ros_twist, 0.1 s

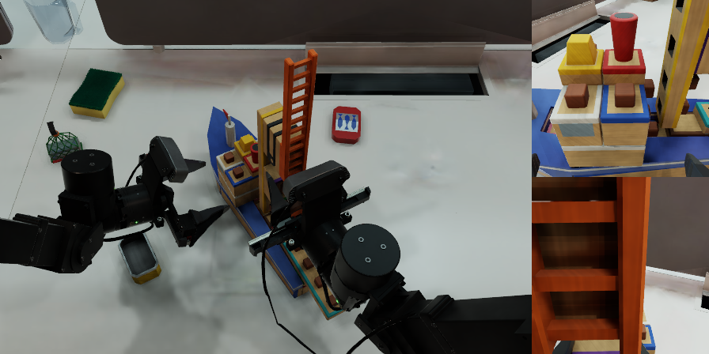R 375 -19 180, 87 49 0, 49 -87 1, 31. L 410 89 97, 47 -84 -26, -87 -49 0, 88. Camera -3 -8 719, 57 2 -82, 3 -100 0

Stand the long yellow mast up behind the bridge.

right_twist: {linear: {x: 0.009, y: 0.004, z: -0.016}, angular: {x: 0.10, y: 0.00, z: 0.00}}
right_gripper: {position: 0.000}
left_twist: {linear: {x: 0.000, y: 0.000, z: 0.000}, angular: {x: 0.00, y: 0.00, z: 0.00}}
left_gripper: {position: 0.089}
